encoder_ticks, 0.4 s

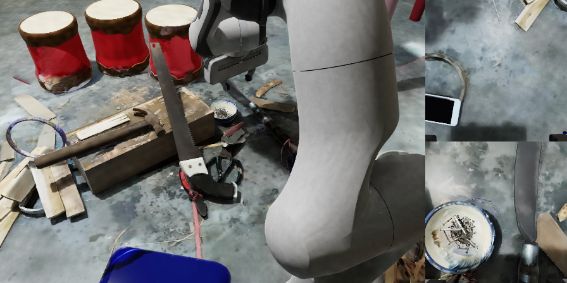R joints -10 32 -11 -109 3 139 25, 585 -539 127, -3 -6 -100, -4 -100 6, 66. L joints 0 -37 -1 -160 0 119 46, 321 303 299, -5 1 -100, -2 -100 -1, 78. Camera -124 -8 729, 61 -38 -69, -54 -84 -2
1930,2407,1918,810,2084,3630,2329,66,2054,1624,2036,233,2047,3407,2572,78

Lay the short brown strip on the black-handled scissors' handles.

1820,2450,1969,841,2075,3650,2076,67,2054,1624,2036,233,2047,3407,2572,78
